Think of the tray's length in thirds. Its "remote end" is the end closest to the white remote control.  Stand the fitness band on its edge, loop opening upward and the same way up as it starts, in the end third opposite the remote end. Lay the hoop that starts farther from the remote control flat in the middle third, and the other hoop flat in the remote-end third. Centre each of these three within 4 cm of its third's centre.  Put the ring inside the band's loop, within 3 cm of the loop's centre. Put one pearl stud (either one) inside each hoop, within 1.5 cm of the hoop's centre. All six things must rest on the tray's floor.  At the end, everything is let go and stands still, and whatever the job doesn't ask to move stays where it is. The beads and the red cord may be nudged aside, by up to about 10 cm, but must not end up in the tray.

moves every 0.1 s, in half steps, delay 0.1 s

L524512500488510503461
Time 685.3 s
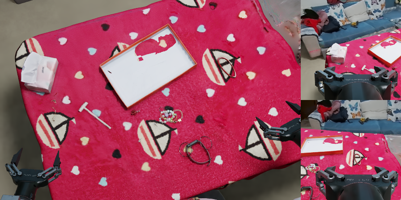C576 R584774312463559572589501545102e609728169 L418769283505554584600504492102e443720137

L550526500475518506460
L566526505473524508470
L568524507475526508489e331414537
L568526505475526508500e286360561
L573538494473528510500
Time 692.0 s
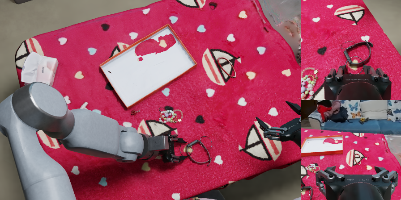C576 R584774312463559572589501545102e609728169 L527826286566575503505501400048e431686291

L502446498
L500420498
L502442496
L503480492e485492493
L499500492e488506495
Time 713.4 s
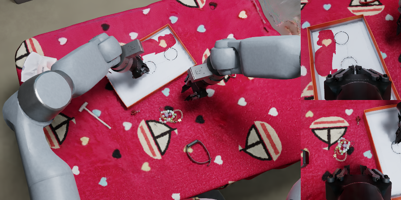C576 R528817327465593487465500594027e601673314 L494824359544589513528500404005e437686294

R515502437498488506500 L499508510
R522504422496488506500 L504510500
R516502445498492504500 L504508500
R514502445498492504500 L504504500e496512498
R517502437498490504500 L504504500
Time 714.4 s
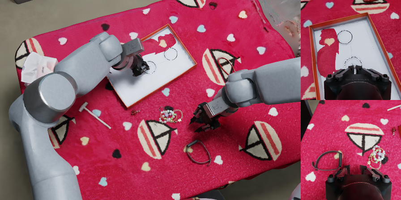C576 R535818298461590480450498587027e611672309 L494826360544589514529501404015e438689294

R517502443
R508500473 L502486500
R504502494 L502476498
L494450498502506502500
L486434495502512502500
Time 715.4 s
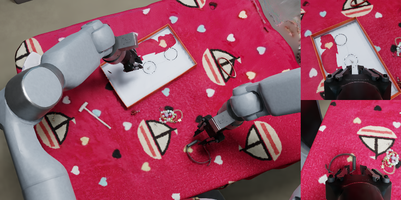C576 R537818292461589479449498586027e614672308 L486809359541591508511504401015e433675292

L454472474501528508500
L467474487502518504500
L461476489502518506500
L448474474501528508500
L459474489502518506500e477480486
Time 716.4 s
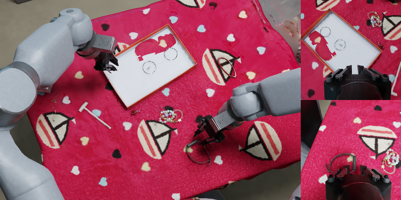C576 R537818292461589479449498586027e614672308 L467798351532595496470506405015e425663287

L459474485504520506500e477478484
L475486490502510504500e481492488
L489488489500508502500
L485486491500512502500
L481486492500510502500
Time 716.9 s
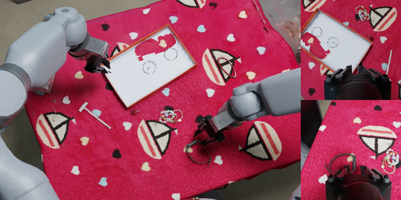C576 R537818292461589479449498586027e614672308 L461793348528596494458507410015e422659285

L479492492500506502500
L485492493502506502500
L486492495502506502500
L488494495500506502500
Re492494503 L486494495500506502500
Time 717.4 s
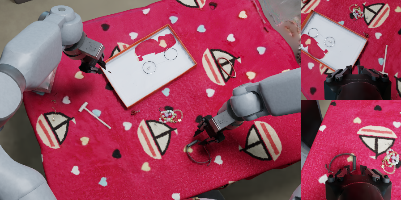C576 R537818292461589479449498586027e613672308 L458791347526596493453506412015e421657284

Re492494503 L486494495
L490494497500502502500
L494498498
hold
hold
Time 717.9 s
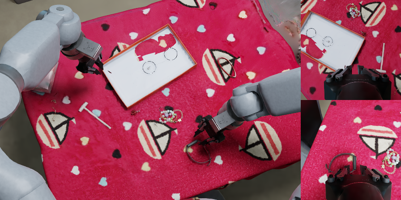C576 R537818292461589479449498586027e612673309 L456790347524597493451506413015e421656283

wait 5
R496514498500498500500
R492528495500496500500
R489534493
R485532493
R487524493
R490518495
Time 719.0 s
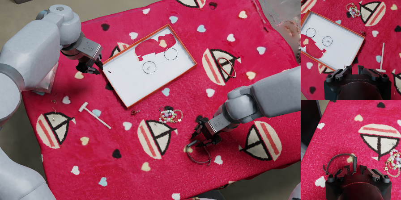C576 R535825291461589478448498585027e608677311 L456790347524597493451506413015e421656283

R494508500500500500473
R498502502500500500473e490498505
R498500502500500500483e492496503
R500500500500500500492
R502500500500500500492
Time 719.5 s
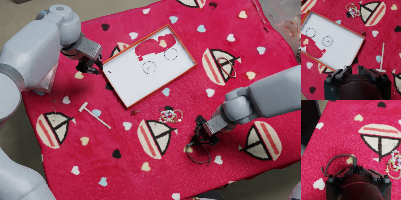C576 R534826291461589478448498585009e607677312 L456790347524597493451506413015e421656283

R502500500500500500492
R500490498
R500478498
R500446498
R500422498
R498444500
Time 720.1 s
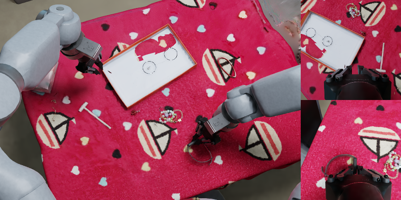C576 R534817291461589478448498585009e609673311 L456790347524597493451506413015e421656283

R498480498
R502498494
R502500496
hold
hold
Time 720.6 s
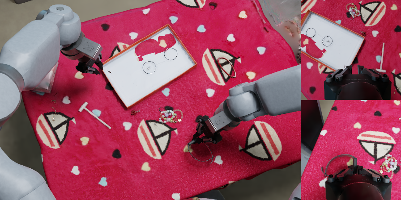C576 R534814291461589478448498585009e610669310 L456790347524597493451506413015e421656283

hold
R480500522500506500492
R460500545500514500492
R447500564502516502492
R467500541502508502492
R469500542502508500492
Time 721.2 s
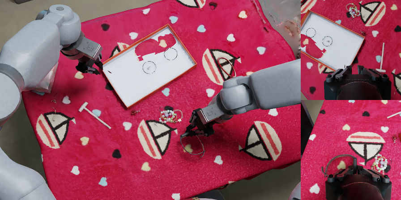C576 R527814299459589481456498590009e607671311 L456790347524597493451506413015e421656283

R458500549500514500492
R447500564502516500492
R467502541502510500492
R465500541502510502492
R458500551500514500492
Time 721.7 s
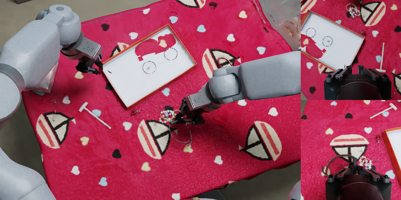C576 R517814310457589486468499595009e602673313 L456790347524597493451506413015e421656283

R447498566502514500492
R464498543502508502492
R467500541502510500492
R458502549500514500492
R443498564502516502492
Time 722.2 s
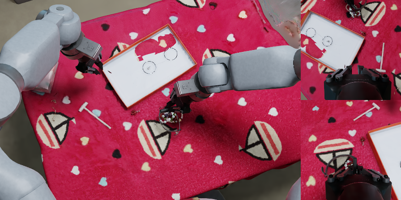C576 R509814320456589490477499597009e597676315 L456790347524597493451506413015e421656283

R466500543502510500492
R467498541502510500492
R458500551502514500492
R445498564502516502492e451508510
R465498541502510502492e461498509
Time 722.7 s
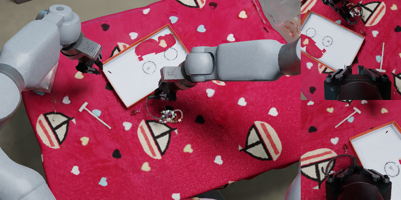C576 R498814332455589495489500599009e590679317 L456790347524597493451506413015e421656283

R468500544504508500492
R462502553502514500492
R447498564502516500492
R464498543502510500492
R465500541502510500492
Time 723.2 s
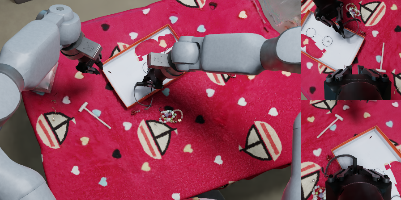C576 R490814342455589501499498600009e581682319 L456790347524597493451506413015e421656283

R458504551500514500492
R447500560502516502492
R464500543502510502492
R476514530502506500492
R478526526500504500492
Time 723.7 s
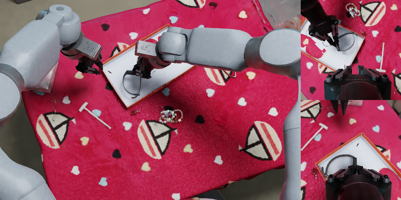C576 R482816352456589506509498600009e574686319 L456790347524597493451506413015e421656283

R476526522500504502492
R482520523
R484516519500504500492
R485512515
R487510513
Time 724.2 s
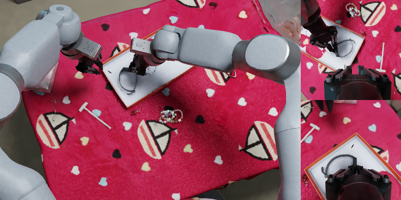C576 R478822356456590506511499599009e569692318 L456790347524597493451506413015e421656283

R489506509
R493508507
R494510504
R496512502
R496510502
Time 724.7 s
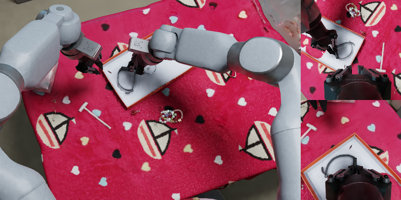C576 R477824357456589506512499599009e566694318 L456790347524597493451506413015e421656283

R498506502502502500514
R498502502502502500514
R498500498500500502512
R498498500500500502505
Re494494502
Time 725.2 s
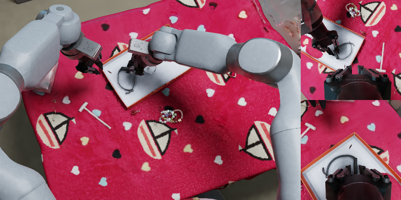C576 R477825357455589507512498599022e566695318 L456790347524597493451506413016e421656283

Re492492501
hold
hold
hold
hold
hold
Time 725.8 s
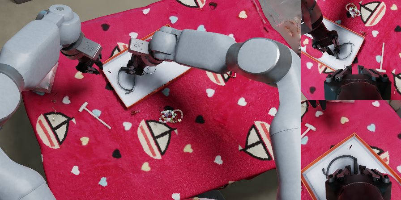C576 R477825357455589507513498599022e566694318 L456790347524597493451506413016e421656283

hold
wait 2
R500480500
R500460500
R512458481500516500500
R521466458500532500500
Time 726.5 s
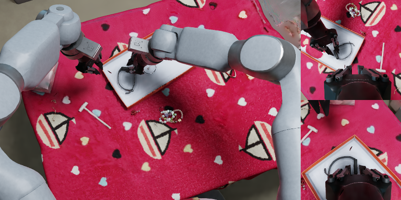C576 R478819358456589511518497598022e569691318 L456790347524597493451506413016e421656283

R528482426496534500500
R527488420496534502500
R528492422498534502500e540488497
R529498420498534502500e526488498
R530498422498532500500
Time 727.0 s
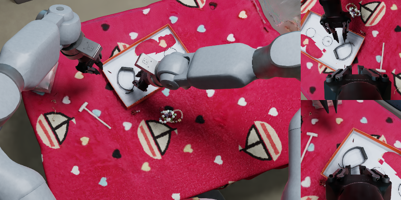C576 R485816342461589525550497587022e582688318 L456790347524597493451506413016e421656283

R534502424496534500500
R528500424498536502500
R526500424498536502500e494504502
R527502420496534502500e478498504
R530502428500532498500
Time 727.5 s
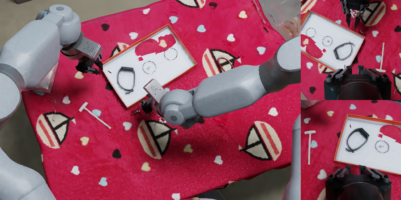C576 R493816325471589536576498565022e584691318 L456790347524597493451506413016e421656283

R530508432498532500500
R519512433496528502500
R514510451498522502500e462502503
R507514464498514500500e453490506
R508516481502506498500
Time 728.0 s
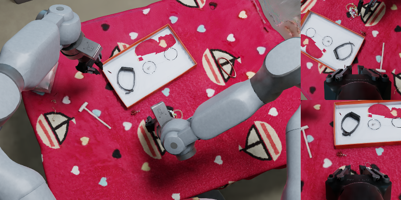C576 R499818312481589541589499546022e580694318 L456790347524597493451506413016e421656283

R509518485500506500500
R509518485500506500500
R507514491e474494502
R503512490500504500500e470488504
R502508498
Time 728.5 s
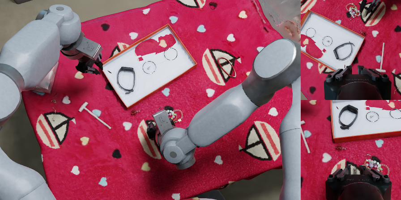C576 R500822309483589542591498541022e574695318 L456790347524597493451506413016e421656283

R504508496500504500500
R504510494
R502508494e486498501
R502506498e486496501
hold
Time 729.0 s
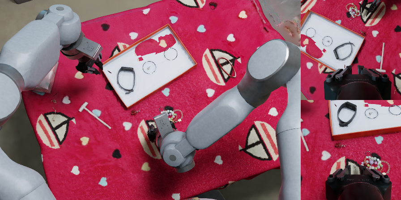C576 R501824307483589542592498540022e572695318 L456790347524597493451506413016e421656283

R500500504
R498500504
hold
hold
hold
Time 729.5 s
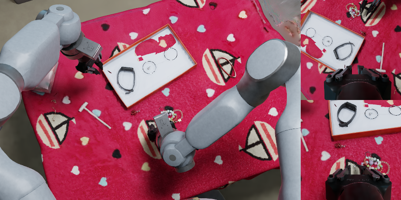C576 R501824308483589542592498539022e571695318 L456790347524597493451506413016e421656283

hold
R500504500
R500510500
R502514498
R502512498
R502512498
R500512500
R502510498
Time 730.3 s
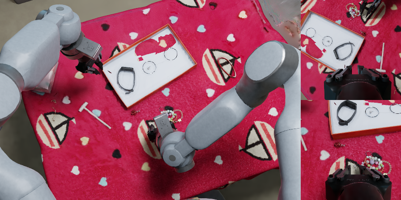C576 R501827308483589542592498539022e571696318 L456790347524597493451506413016e421656283

R500506498
R500506498
R500508500
R502508500
R502508500e490500499
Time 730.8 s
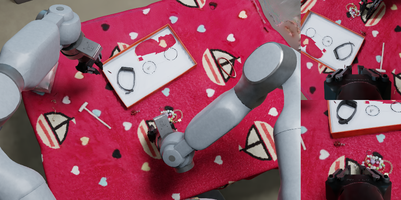C576 R501828308483589542592499540022e570697318 L456790347524597493451506413016e421656283

R500500500
R500500500500500500500
hold
hold
R502502498500500500478
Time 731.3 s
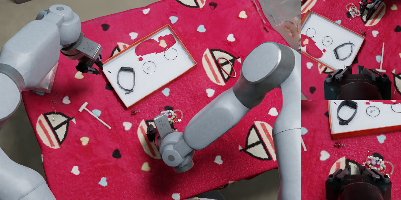C576 R500828308483589543592499539019e569697318 L456790347524597493451506413016e421656283

R502502498500500500478
R500500498500500500486
hold
hold
hold
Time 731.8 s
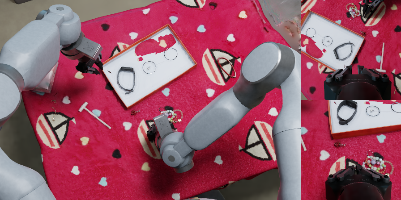C576 R501828308483589543592499539006e570695318 L456790347524597493451506413016e421656283

R500488500
R500478500
R500446502
R498420500
R494442500
R494478500
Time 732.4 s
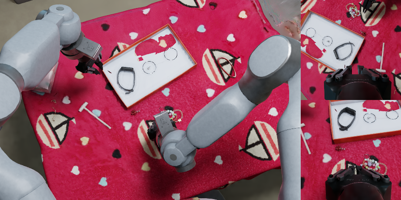C576 R500816308483589543592499539006e572689319 L456790347524597493451506413016e421656283

hold
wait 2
R508498531500490500496
R513498559500478500496
R522500574502480498496
R522500574502480498496
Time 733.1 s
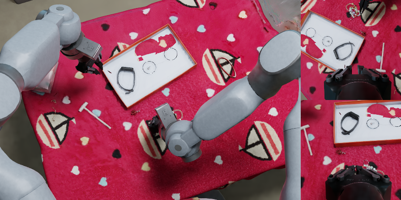C576 R502816316478589540587499550006e577683319 L456790347524597493451506413016e421656283

R518500576502476498496
R522500576502480498496
R522500576502480498496
R522500578502478498496
R522498576502480498496e527484494
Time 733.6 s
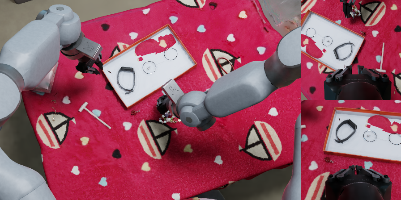C576 R506816333469589533572499569006e584675318 L456790347524597493451506413016e421656283

R522500576502480500496e526488496
R520500578502478500496
R522500576502480498496
R522500576502480498496 L525514488502506502510
R522500578502478498496 L548528476502514504510
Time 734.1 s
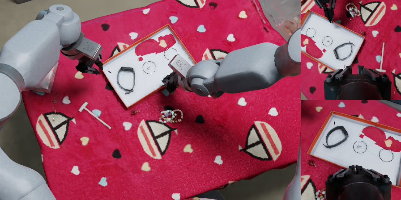C576 R509816347463589526558500582006e587672318 L457791347523597494450506414018e422656284

R522500578504480498496 L559534465500516504508
R520504578504480498496e498514502 L557536466500516504500
R522510576502478498496e494524504 L559536467500516504500e517522515
R520510574500480498496 L559534469500516502500e513526513
R519524568502484498496 L559534467500514502500
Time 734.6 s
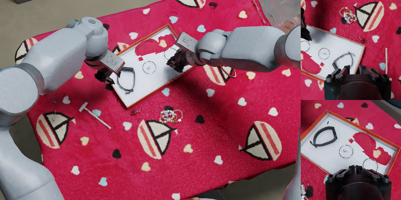C576 R514818366459589518538499592006e584677318 L472800340518598491437505422025e429659288

R515540559502488498496 L561534469500516504500
R516548549502490498496 L561532467500516502500
R509532533502494500496 L559534469502516502500e515534513
R505518516 L557536468502516504500e511542513
R502512504 L563534465498514502500
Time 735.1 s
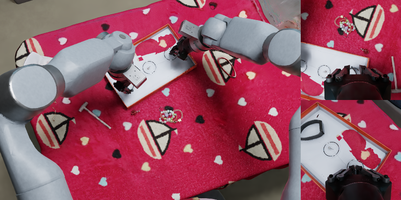C576 R516825373458589516533499594006e580684319 L485808334513599491428503431025e435665292

R500510502 L559532469500514504500
R500506500 L559534471502516504500
R500504500 L557532470500516502500e521546512
R500502500500500500514 L557532468500512502500e513554509
R500502500500500498512 L559534471500508502500
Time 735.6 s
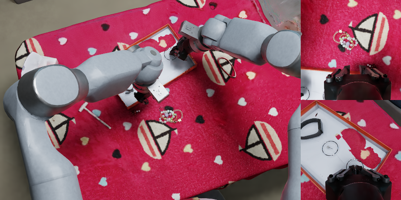C576 R516826373458589516533499594007e580685319 L499816327509599490420501440025e442673295

R500502502500500498509 L558532475500508502500
R500490502 L533518487
R502476502 L506504498e488522497
R508452497500500500535 L498500504e476520496
R515436493500500500535
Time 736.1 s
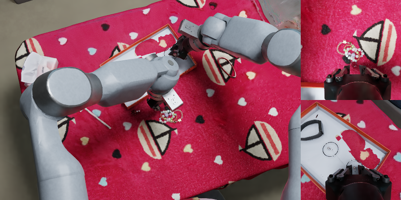C576 R516822373458589516533498594025e582681318 L506820324507599490418500443025e446680296

R519428491500500500526e545440492
R529434484500500500509e553444488
R536440477
R540448475 Le486512497
R530468480 Le486514497
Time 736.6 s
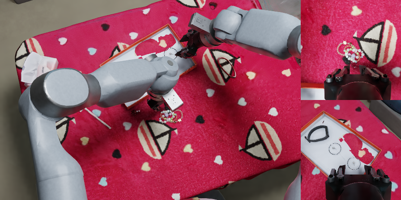C576 R525805370458589516533498594051e592667316 L506820324507599490418500443025e445681296

R525476484
R523476484
R525476488
R519480489
R517486489
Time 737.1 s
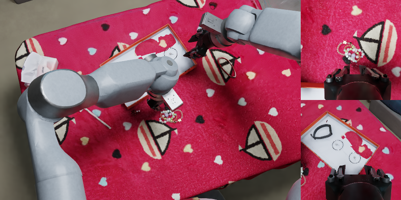C576 R529800367458589516533498594051e598662313 L506820324507599490418500443025e444682296

R515488491
R513490493
R509492493
R509492493 Le492508497
R511492493 Le492508497
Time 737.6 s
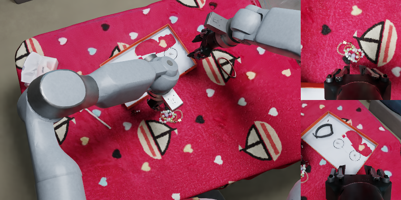C576 R532798366458589516533498594051e600659312 L506820324507599490418500443025e443683296

R510494495
R506498496
R504500496
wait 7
L498504500
L498510500
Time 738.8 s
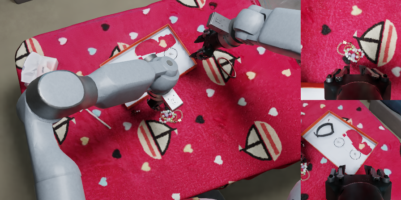C576 R533797365458589516533498594051e601658311 L506820324507599490418500443025e443684295

L498512500
L500512500
L500514498
L500514498
L498514498
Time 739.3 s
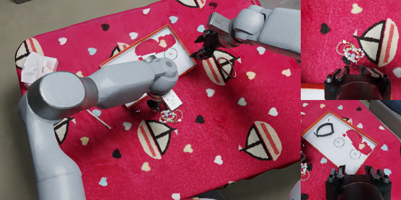C576 R533797365458589516533498594051e601658311 L506823324507599490418500443025e443686295

L498512498
L500512498
L502514498
L500514500
L500510498
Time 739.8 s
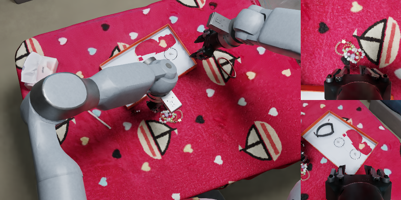C576 R533797365458589516533498594051e601658311 L506826323508599490418500443025e443688295

L500506500
L502506500
L500508500
L500508498
L500508498
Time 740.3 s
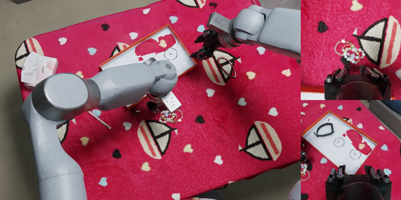C576 R533797365458589516533498594051e601658311 L506827324507599490418500443026e444689295

L502510498
L500500500
hold
hold
hold
L500500500500500500483
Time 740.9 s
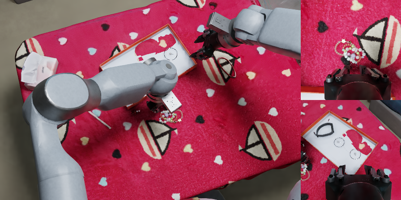C576 R533797365458589516533498594051e601658311 L506827324507599490418500443026e444689295

L500502500500500500483
L500500500500500500488
L500500500500500500493
L500500500500500500493
L500500500500500500493
